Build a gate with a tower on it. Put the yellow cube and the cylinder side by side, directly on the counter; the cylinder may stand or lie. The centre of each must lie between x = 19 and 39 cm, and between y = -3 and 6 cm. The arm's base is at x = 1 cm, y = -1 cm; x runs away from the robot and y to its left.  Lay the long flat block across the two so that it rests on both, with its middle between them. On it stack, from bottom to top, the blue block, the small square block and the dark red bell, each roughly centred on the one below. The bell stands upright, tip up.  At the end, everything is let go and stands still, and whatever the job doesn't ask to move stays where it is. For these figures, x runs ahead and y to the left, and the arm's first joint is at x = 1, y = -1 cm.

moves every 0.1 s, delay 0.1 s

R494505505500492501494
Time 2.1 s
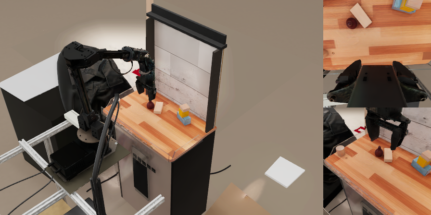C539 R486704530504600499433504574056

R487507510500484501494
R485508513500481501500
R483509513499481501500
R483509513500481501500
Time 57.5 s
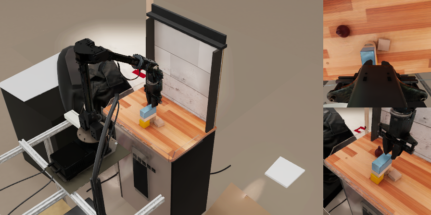C539 R492714529500600503437498578018

R506499496500516503526
R507498496500519503515
R507498494499520503500
R507499495500520503500
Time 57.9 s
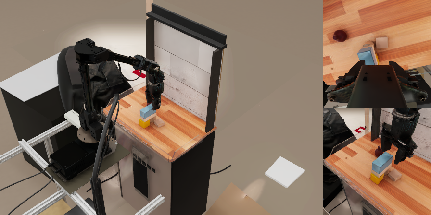C539 R492714528497600503451496587043

R508499496500519503500
R507499496500519503500
R507499496500519503500
R507500496500518503500
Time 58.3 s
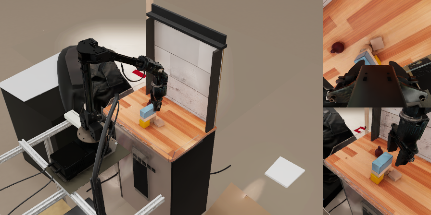C539 R494715526494600505480494598044

R508501497500518503500
R508502498501519502500
R509502498501519502500
R508502498501519502500
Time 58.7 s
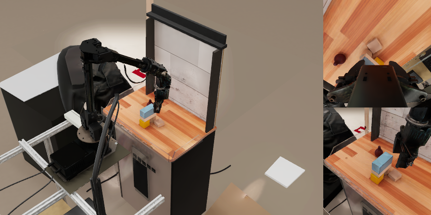C539 R496716525491599507507493600044

R507503498500519502500
R507504499500519502500
R506505499501519503500
R505506498501518503500
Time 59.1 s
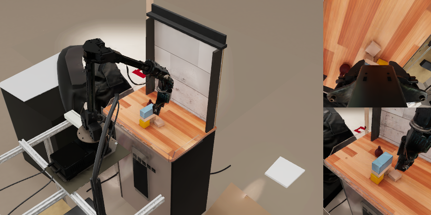C539 R497717524489599509531495595044

R503508497500518503500
R503509498500519503500
R503509499500519502500
R503510499500519502500
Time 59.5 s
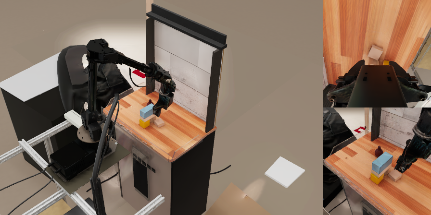C539 R498720524489598514558495582044

R501511499500519503500
R501513500500518503500
R500513500499517503500
R499510499499511502500
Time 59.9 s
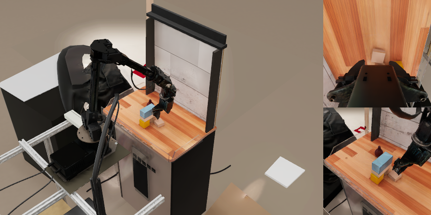C539 R499725525490598517577496563044

R499508500500505501500
R498507501500503501500
R498508501500503501500
R497507502
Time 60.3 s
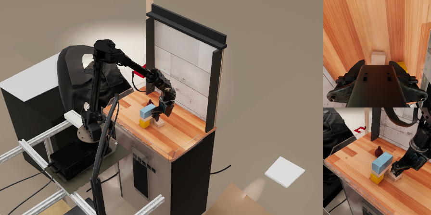C539 R498728525491598518582497557044

R497507502499502501500
R498507502499503501500
R498505501
R498502501
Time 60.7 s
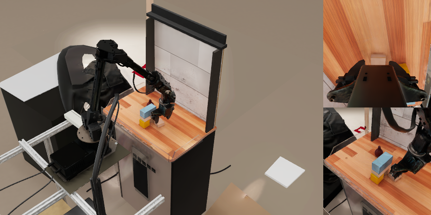C539 R498730525490598518585498553044

R499500502
hold
R498500501
hold
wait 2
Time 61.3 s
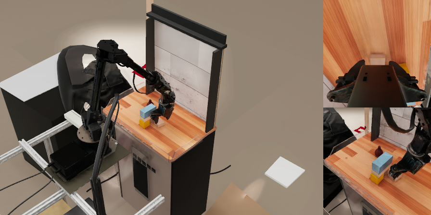C539 R498731525490598518585499553044

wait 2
R499506501501499500500
R499509502
R497510502500498500500
R498509502
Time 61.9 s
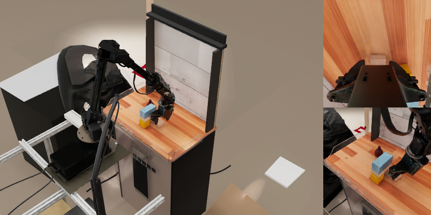C539 R498733526491598519586498551044

R498506501
R499506500
R499507500
R499508500
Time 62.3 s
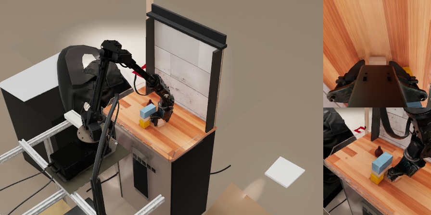C539 R497735527491598519585498552044

R499506500
R500503500
hold
hold
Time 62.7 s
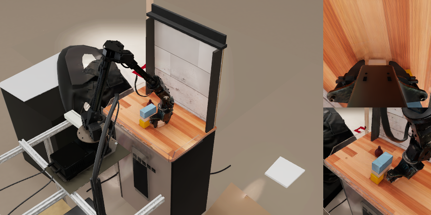C539 R497737527490598519585499552044

hold
hold
hold
R500499500500499499474
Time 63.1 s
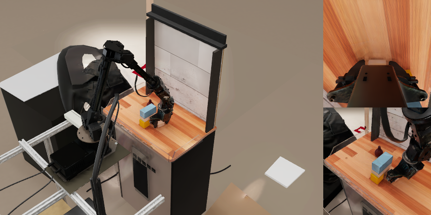C539 R497737527490598519585499553044

R500500500500499500474
R500500500500500500485
R500500499500500500490
R500500500500500500490
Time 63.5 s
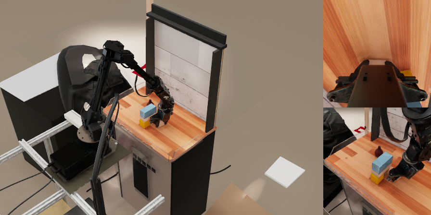C539 R497737527490598519585498553029

R499500500500500500490
R505491497
R510482494500499498490
R510471492501498498490
R509463490501496498490
R504456493500494498490
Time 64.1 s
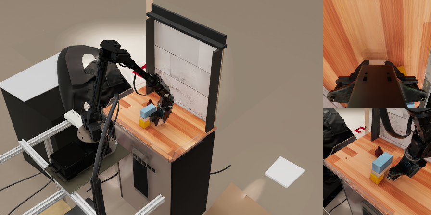C539 R496732525487598518583501556029

R498453498501492497490
R490461502501493498490
R483470504499495499490
R484484508500495499490
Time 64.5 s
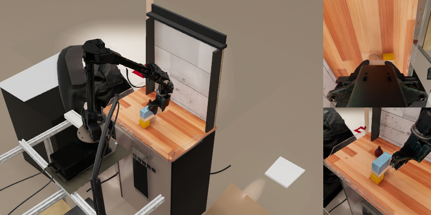C539 R494717524486597517577500563029

R486494510501496498490
R489498508
R492499505
R496500504
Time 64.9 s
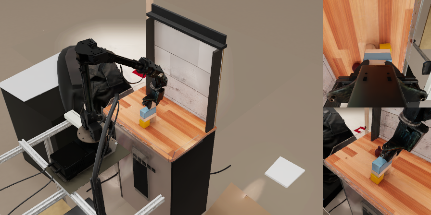C539 R489714527486598516574500567029

R496503503
R496504503500499500490
R496505502
R496505503
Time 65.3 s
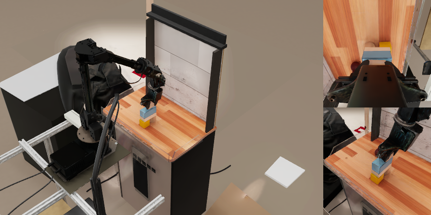C539 R488715528486598516573499568029

R496503503
R498501502
hold
hold
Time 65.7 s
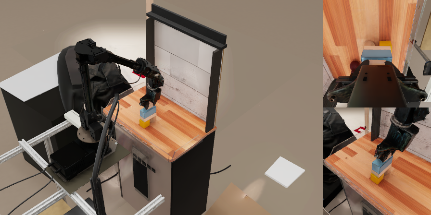C539 R487716529487598517573498569029

hold
R500502501500500500490
R500506501500498500490
R500505500
R499504499
R500504500
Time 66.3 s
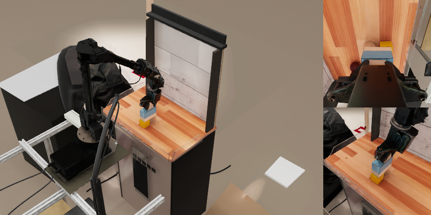C539 R487717529487598517573498568029

R499504500
R500502500
hold
hold
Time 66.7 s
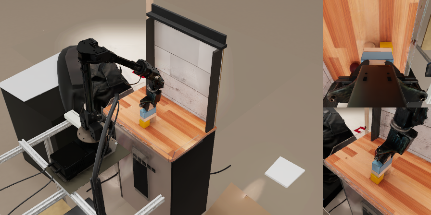C539 R487718529487598517573498568029

R500500500500500500522
R499500499500500500522
R500500500500500500515
hold
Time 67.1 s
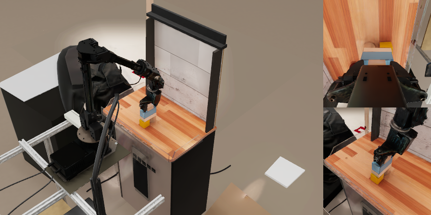C539 R487718529487598517573498568048

R502488501
R503477502500500498500
R503476506501491496500
R504476510501482495500
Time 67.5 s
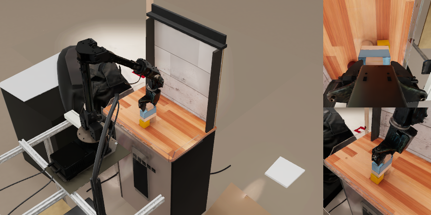C539 R486716529485598516572500569050

R501485509499480497500
R501492509499480497500
R500495509499480497500
R501494510499481496500
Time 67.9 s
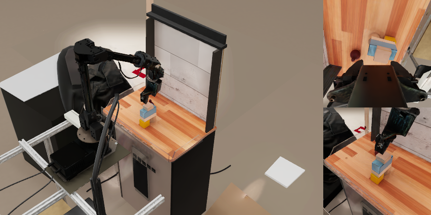C539 R487710533486598514551495586050

R501495510499482497500
R501496510499482497500
R501498509499481497500
R500498510499481497500
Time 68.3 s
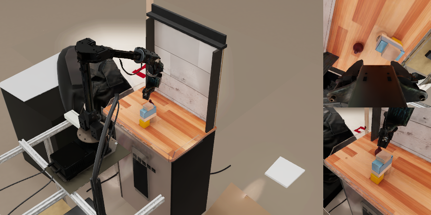C539 R487709537487599511531493595050

R501499509498481497500
R501499509499481496500
R501501510499482496500
R502501511499482496500
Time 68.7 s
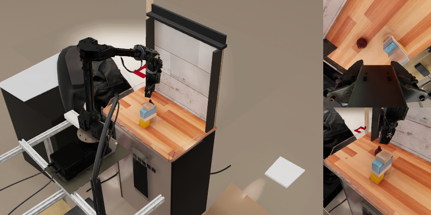C539 R487709541489599507501493600050

R503501512500481496500
R502502511500482496500
R502504510499482496500
R502505511499482496500
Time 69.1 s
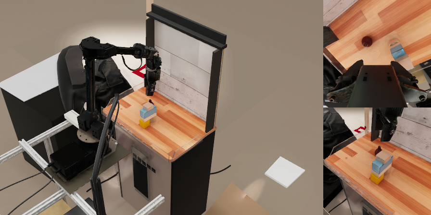C539 R487710545490599504478493597050

R502506512500482496500
R502507511500481496500
R502509511500481495500
R502511511500482495500
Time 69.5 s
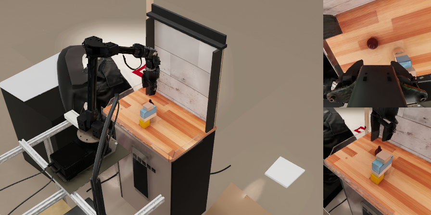C539 R487714549494600502450495586050

R501515509499485497500
R500518505498488498500
R500516504498490498500
R500512503499492498500
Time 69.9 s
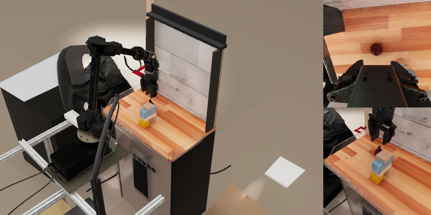C539 R487719552496600501435497576050

R501510501499495499500
R502508500
R502508500
R502507500
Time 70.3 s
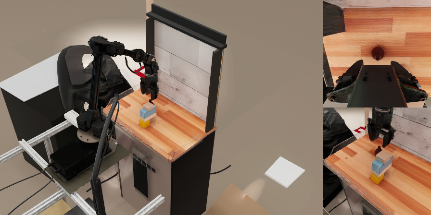C539 R488723554497600501430497571050

R502507500
R501507500500498499500
R501505500
R501502499
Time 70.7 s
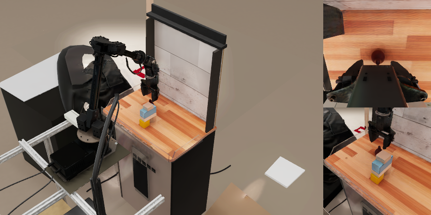C539 R488726555498600502429497570050

hold
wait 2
R501508499
R501514499499500499500
R500514498
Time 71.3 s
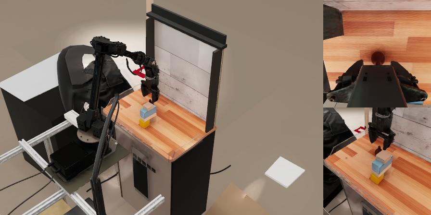C539 R488728555499600502429497570050

R500512499
R500510499
R499509498
R500507499
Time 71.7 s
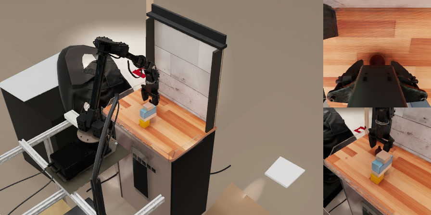C539 R488732554499600501429498570050

R500507499
R499508499
R500508499
R500505499
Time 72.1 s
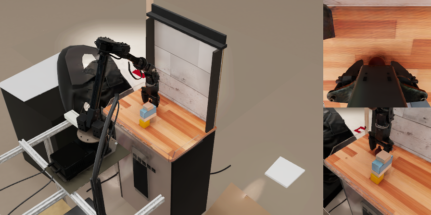C539 R489735554499600501429498570050

hold
hold
hold
R500500500500500499468
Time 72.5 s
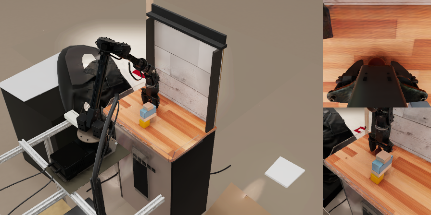C539 R489736554499600501429498570050

R500500500500501500468
R500500500500500500481
R500500500500500500488
R500499500500500500489
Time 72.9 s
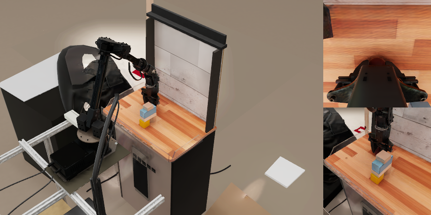C539 R488736554499600501429499570031

R500500500500501500489
R502488502501500499490
R503476504
R502464503
R502454502
R503451493
R502452483502500499490
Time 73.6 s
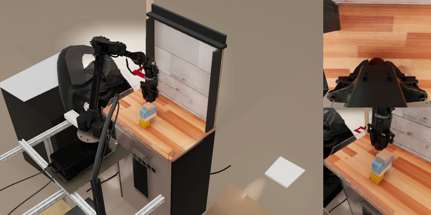C539 R487725553498600499428499569031

R502459470
R502465462
R502480463
R503490473
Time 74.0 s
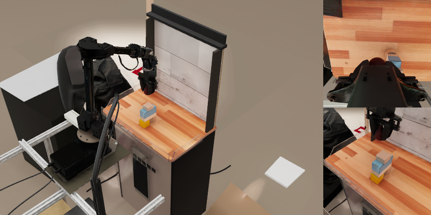C539 R487710543499600501427498568031

R503497478501501499490
R503497483
R502497486
R503500490
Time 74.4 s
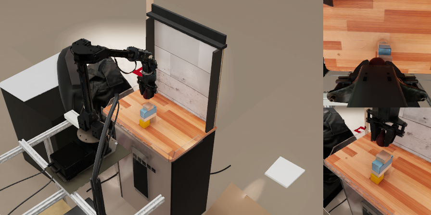C539 R487709535498600500427498568031

R503502492
R503503493
R503504494
R502504494
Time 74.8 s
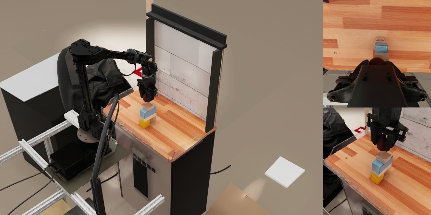C539 R487710533498600500427498568031

R503502495
R503500497
R502499498
R503498498
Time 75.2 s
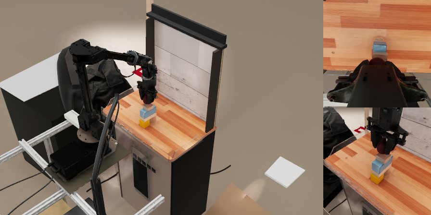C539 R487712532498600500427498568031

R503499498
R503498499
R502498499
hold
hold
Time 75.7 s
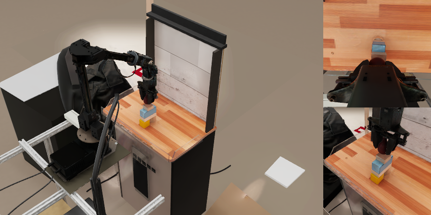C539 R487711531499600501428498569031

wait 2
R500503500500499500490
R499507499
R499508499499499501490
R499507499
R500507500
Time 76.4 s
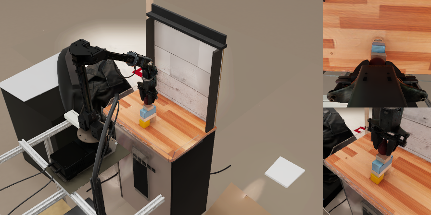C539 R487712532500600502426498568031

R500507500
R499506499
R499503499
R499503499
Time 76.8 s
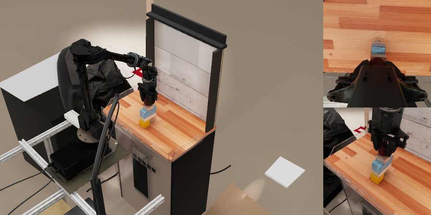C539 R487713532500600502426499568031

R499503500
R499502499
R499502500
hold
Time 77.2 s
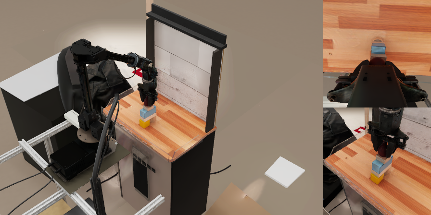C539 R487714531499600502426499568031

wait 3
R500500500500500500521
R500500500500500500521
R500500500500500500514
hold
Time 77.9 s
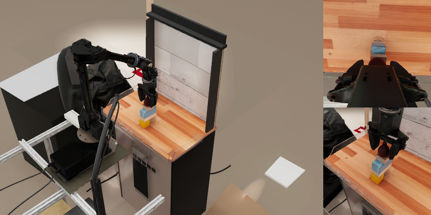C539 R487714531499600501426499568049

R501489501
R502478502501500499500
R501469501
R501462501
